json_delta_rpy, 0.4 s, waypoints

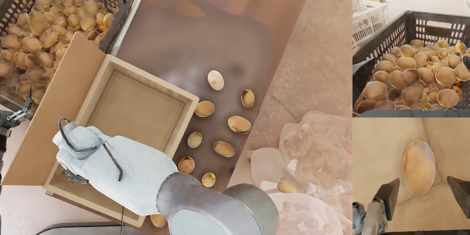R 301 10 86, -27 17 -95, -67 67 31, 62. L 543 207 103, 95 -16 -27, -16 -99 0, 101. Camera 437 -155 1000, 2 -12 -99, 0 -99 12

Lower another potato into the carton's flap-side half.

{"right": {"position": {"x": 26.1, "y": -122.1, "z": 95.0}, "rotation": {"roll": 3.2, "pitch": -13.0, "yaw": 5.8}}}
